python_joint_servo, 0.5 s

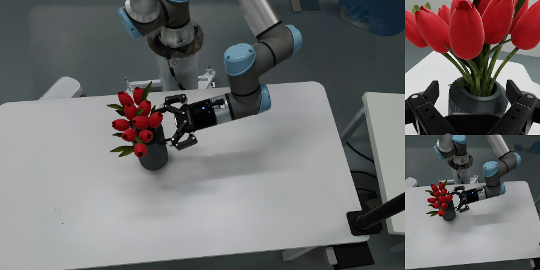R joints 151 -113 -98 -125 28 151, 525 202 214, 57 -80 -20, -80 -59 12, 88. Camera 871 486 987, -43 -18 -88, -40 92 1
arm.servo_j([2.641, -1.967, -1.711, -2.184, 0.495, 2.640])
arm.gripper.move(0.088)

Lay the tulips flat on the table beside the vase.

arm.servo_j([2.604, -1.983, -1.717, -2.228, 0.444, 2.695])
